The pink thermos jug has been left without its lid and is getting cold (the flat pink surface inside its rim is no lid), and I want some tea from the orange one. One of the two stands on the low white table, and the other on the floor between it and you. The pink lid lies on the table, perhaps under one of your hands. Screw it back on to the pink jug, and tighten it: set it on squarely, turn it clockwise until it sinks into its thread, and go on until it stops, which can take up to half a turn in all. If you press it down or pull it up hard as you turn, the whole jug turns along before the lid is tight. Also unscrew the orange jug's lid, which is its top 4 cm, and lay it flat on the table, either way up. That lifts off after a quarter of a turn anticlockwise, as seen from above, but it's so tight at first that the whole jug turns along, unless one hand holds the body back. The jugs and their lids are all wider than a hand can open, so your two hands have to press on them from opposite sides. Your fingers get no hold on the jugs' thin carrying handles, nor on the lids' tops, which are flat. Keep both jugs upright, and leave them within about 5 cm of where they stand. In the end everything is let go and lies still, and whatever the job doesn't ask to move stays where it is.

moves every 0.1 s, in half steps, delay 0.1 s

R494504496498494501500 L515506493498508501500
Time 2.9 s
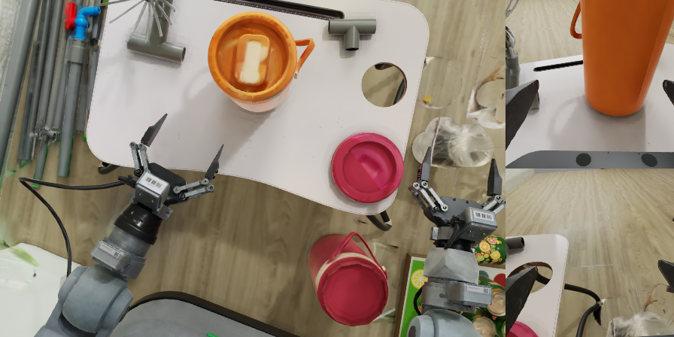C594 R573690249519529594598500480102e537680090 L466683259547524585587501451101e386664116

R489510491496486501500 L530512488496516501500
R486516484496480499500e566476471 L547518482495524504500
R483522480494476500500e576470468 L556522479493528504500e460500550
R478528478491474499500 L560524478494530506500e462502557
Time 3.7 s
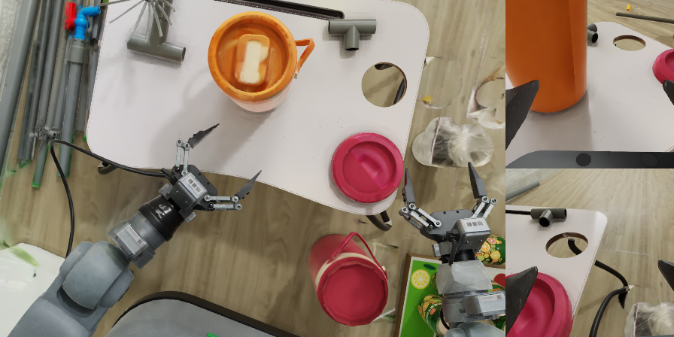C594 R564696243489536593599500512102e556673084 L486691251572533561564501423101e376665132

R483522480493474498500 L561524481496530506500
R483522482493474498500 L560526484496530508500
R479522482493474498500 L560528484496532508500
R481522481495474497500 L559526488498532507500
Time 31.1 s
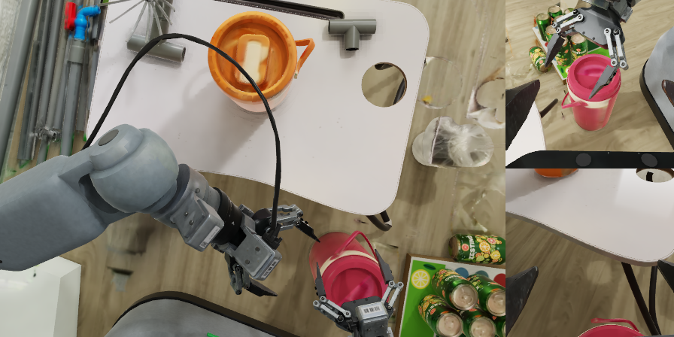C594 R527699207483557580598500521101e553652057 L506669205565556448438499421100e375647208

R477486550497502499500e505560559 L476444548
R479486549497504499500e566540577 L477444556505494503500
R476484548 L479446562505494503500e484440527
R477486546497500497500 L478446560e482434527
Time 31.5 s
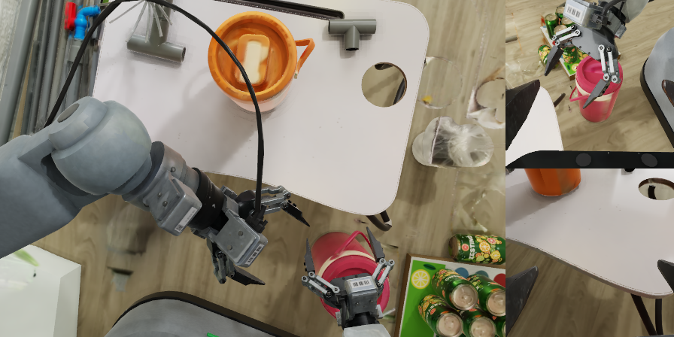C594 R522694218484557581598501518101e562661072 L502657212565557449439499421100e373639212

R477484546494502496500e632494633 L476454567503494503500
R479484545496500495500e603494634 L476454565503494503500
R479478545498500494500 L476456567503494503500
R479480543 L476454572504494501500e494446519
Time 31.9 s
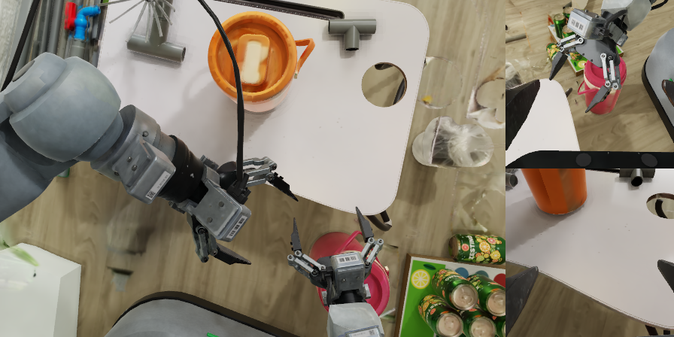C594 R517689226486559579599501516101e582661096 L497649222564558451440499420100e372629217

R477476546499502496500e532502614 L477458575504494501500e494442521
R479476545e524498614 L476464578503494503500
R480472547499502496500 L477470575
R479472545 L478474579503496501500
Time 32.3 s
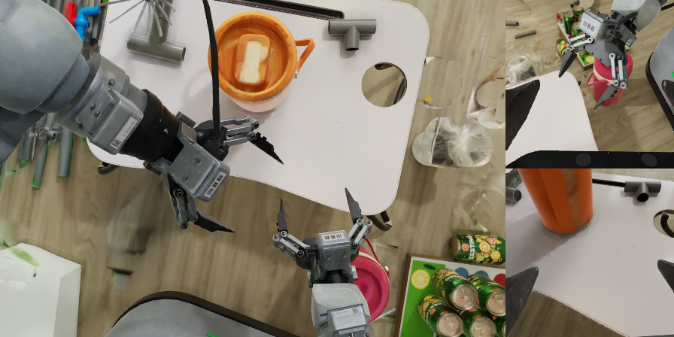C594 R511683235487560579599501515101e587662118 L493641235565559452441499419100e372621220

R479470545499504496500e499494602 L477484582503494503500e499444517
R483472544499504496500e498488600 L475488580503494503500
R479468545499502496500 L471500584503494503500
R481470544 L471504584503494503500
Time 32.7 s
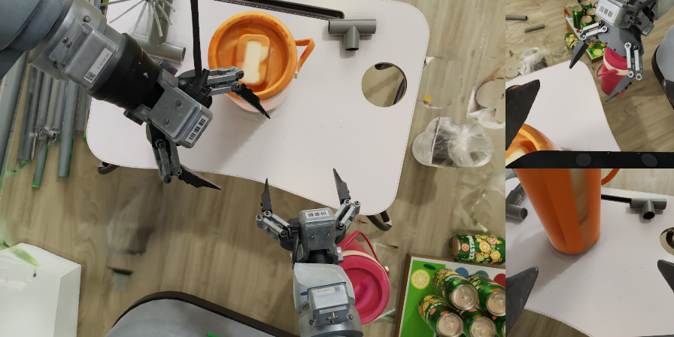C594 R506677242489561579599501514101e585661135 L489640247565561454442500419100e373613224

R481468544499504496500e483486586 L471512584503494503500
R486470545499506496500e485476587 L475514580503494503500
R479468545 L474520579501494504500
R481468544497504497500 L473520577501494504500
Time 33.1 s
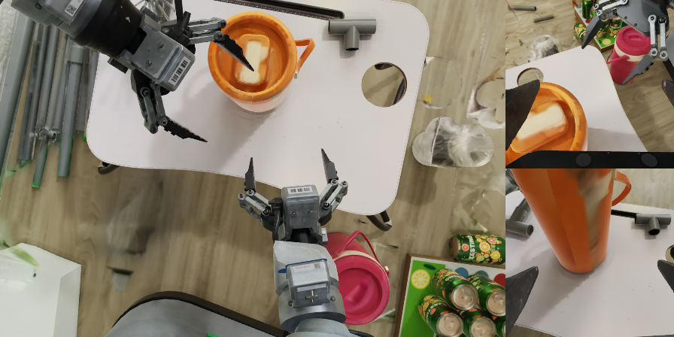C594 R501669249490562578599501512101e581659152 L485642261565562455443500418100e376602227

R481468544e485462581 L474526579503494503500
R484462548e495446580 L473528577503496503500
R489466544501504496500 L475528570501496504500e543442521
R486476534 L473526564502494506500
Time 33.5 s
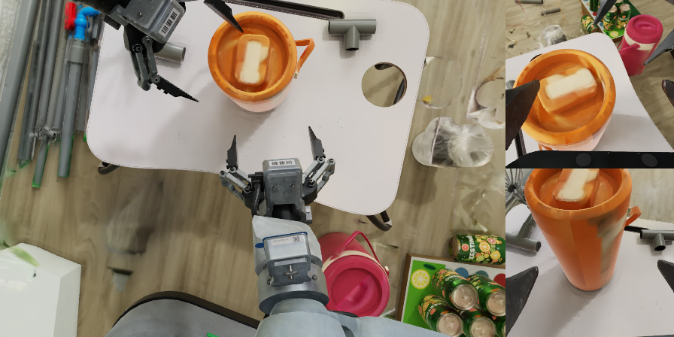C594 R495661258492563578599500510101e578652167 L481648275565562456444500417100e383591231

R489482529e500450549 L476520553504494505500
R501490521e519440538 L482512534504496505500
R506490519499504496500 L490506527
R501496516 L492506526
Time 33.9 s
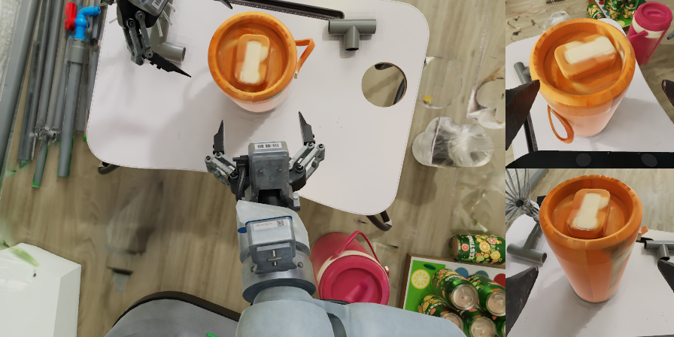C594 R493657261493563577600501509101e578643175 L479652281565563458446500416100e390584234

R498492518e508452529 L486510528
R501492516e518440528 L485508524
R508492516 L488506521
R503498514 L490506520
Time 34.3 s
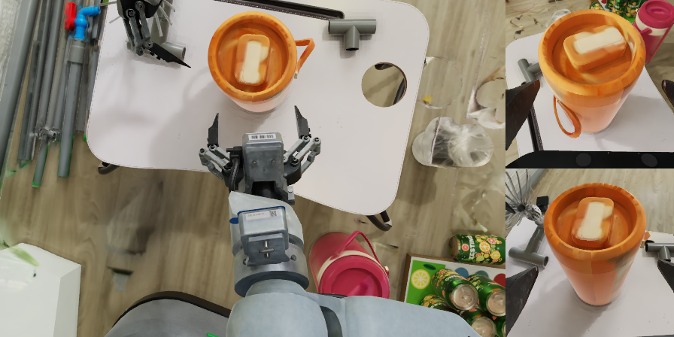C594 R491655263493563577600501509101e579635180 L478654285565564459446500416100e397579236

R500498513e509452520 L490506520
R500496513e512438523 L490504520
R511494513 L492500515
R509502508 L495496510
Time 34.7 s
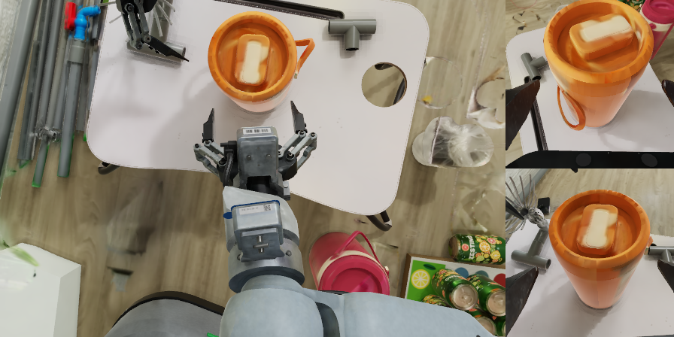C594 R490654264493563577600501509101e580629183 L477656287565564460447500415100e401576237

R508506506e502484506 L498494507
R508506506e502486506 L498494507
R509504508 L499496504
R508504506
